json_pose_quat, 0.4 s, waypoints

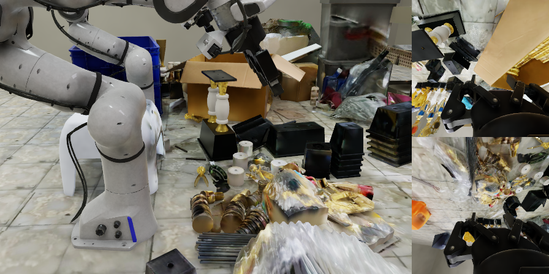R 349 -414 390, 48 0 -88, 1 100 0, 88. L 353 407 385, 49 -1 -87, 2 100 0, 89. Camera 113 -1140 575, 11 92 -37, 99 -12 0
{"right": {"position": [0.349, -0.414, 0.390], "rotation": [0.250, 0.004, 0.968, -0.001], "gripper": 0.088}, "left": {"position": [0.353, 0.407, 0.385], "rotation": [0.251, 0.012, 0.968, -0.003], "gripper": 0.089}}

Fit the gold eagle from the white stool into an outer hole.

{"right": {"position": [0.350, -0.406, 0.388], "rotation": [0.234, 0.024, 0.972, 0.009], "gripper": 0.044}, "left": {"position": [0.327, 0.371, 0.388], "rotation": [0.223, -0.014, 0.975, -0.001], "gripper": 0.046}}
